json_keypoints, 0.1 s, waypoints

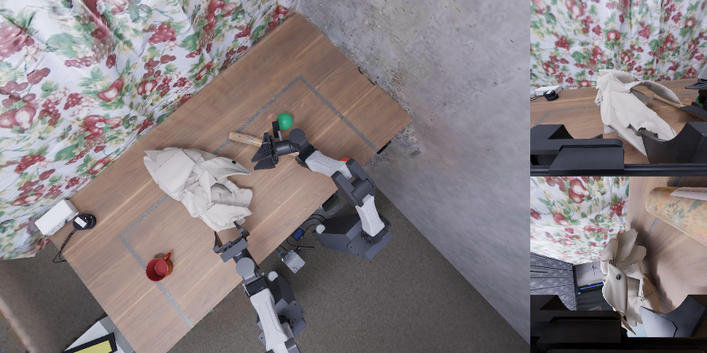R 515 -96 128, 51 86 -5, -20 6 -98, 73. L 416 148 139, 98 -15 -16, -15 -99 -1, 73. Camera 312 47 1230, 13 -12 -98, -69 -73 0
{"right": {"points": [453.5, -199.1, 134.7, 524.4, -99.1, 173.6, 506.0, -93.7, 82.9]}, "left": {"points": [299.3, 166.0, 158.3, 409.5, 102.4, 139.0, 423.4, 194.5, 139.7]}}

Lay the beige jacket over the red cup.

{"right": {"points": [461.5, -191.1, 125.3, 528.6, -93.8, 176.6, 516.1, -81.8, 84.2]}, "left": {"points": [299.3, 164.6, 158.9, 410.0, 101.5, 139.3, 423.3, 194.6, 140.4]}}
